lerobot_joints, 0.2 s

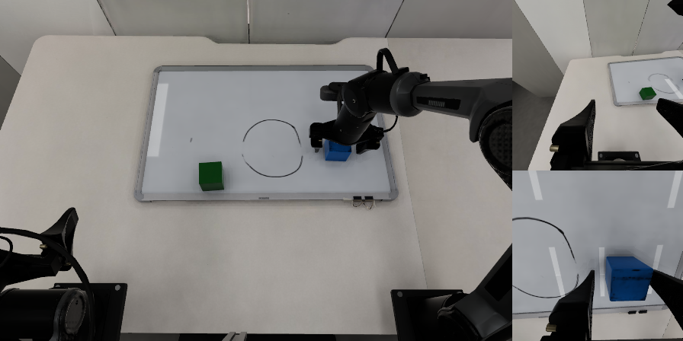R joints 20 114 -64 -6 40 28, 339 -170 33, 5 -1 -100, -3 -100 1, 86. L joints 0 0 -26 1 62 2, 112 298 264, 84 3 -55, 0 -100 -6, 100. Camera 16 7 645, 40 1 -92, 1 -100 0
{"right_j1.pos": 19.5, "right_j2.pos": 113.7, "right_j3.pos": -64.4, "right_j4.pos": -6.0, "right_j5.pos": 40.4, "right_j6.pos": 28.5, "right_grip.pos": 87, "left_j1.pos": 0.2, "left_j2.pos": 0.2, "left_j3.pos": -26.1, "left_j4.pos": 1.0, "left_j5.pos": 61.9, "left_j6.pos": 1.5, "left_grip.pos": 100}

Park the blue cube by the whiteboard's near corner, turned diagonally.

{"right_j1.pos": 19.2, "right_j2.pos": 115.4, "right_j3.pos": -63.2, "right_j4.pos": -6.6, "right_j5.pos": 37.1, "right_j6.pos": 28.8, "right_grip.pos": 47, "left_j1.pos": 0.2, "left_j2.pos": 0.2, "left_j3.pos": -26.1, "left_j4.pos": 1.0, "left_j5.pos": 61.9, "left_j6.pos": 1.5, "left_grip.pos": 100}
